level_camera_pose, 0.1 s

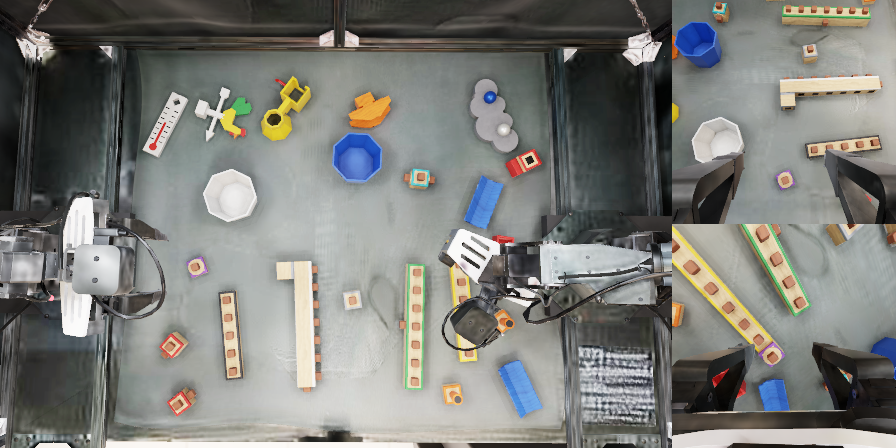R 208 751 7, -24 97 -1, -82 -20 54, 57. L -226 592 5, 58 82 0, 0 0 -100, 61. Camera 864, 1 100 10, 100 -1 0
R552688252476597499418480554057 L444648251558582500500500400061

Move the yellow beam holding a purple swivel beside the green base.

R555692250487599499405487530056 L444649251556583500499501400061
